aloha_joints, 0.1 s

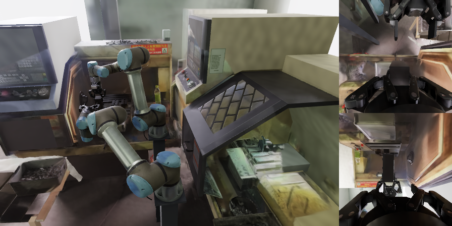R joints 214 -20 57 -218 -125 0, -507 499 515, 1 100 0, -100 1 0, 88. L joints 222 -77 101 -114 -90 43, -467 603 497, 0 0 -100, -100 1 0, 52. Camera -108 -1063 1223, 13 88 -47, 99 -14 0
[3.877, -1.350, 1.755, -1.982, -1.579, 0.751, 0.60, 3.742, -0.346, 0.991, -3.800, -2.185, 0.007, 1.00]

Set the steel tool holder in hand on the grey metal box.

[3.858, -1.342, 1.777, -2.016, -1.580, 0.732, 0.14, 3.742, -0.346, 0.991, -3.800, -2.185, 0.007, 1.00]
